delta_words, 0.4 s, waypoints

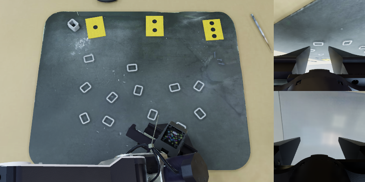R 350 532 244, 18 -2 98, -98 12 18, 88. L 79 678 153, 36 70 61, -86 -1 51, 40. Camera 706, -1 94 35, 100 1 0

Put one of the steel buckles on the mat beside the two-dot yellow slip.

L right 6 down 14 away 14 tipaway 0 open 1
